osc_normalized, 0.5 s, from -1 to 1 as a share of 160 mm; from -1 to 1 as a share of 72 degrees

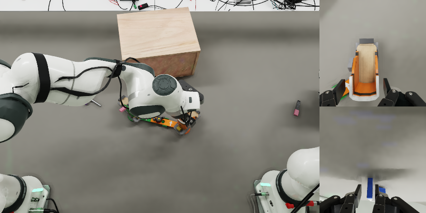R 238 -854 24, -78 -1 -62, 1 -100 0, 28. L 281 -129 111, 6 -27 -96, -72 -68 15, 70. Camera -60 -3 1028, 40 -3 -92, -3 -100 2

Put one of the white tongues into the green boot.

[-0.002, 0.000, 0.000, 0.000, 0.000, 0.000, 0.37, 0.000, 0.000, 0.000, 0.000, 0.000, 0.000, -0.57]
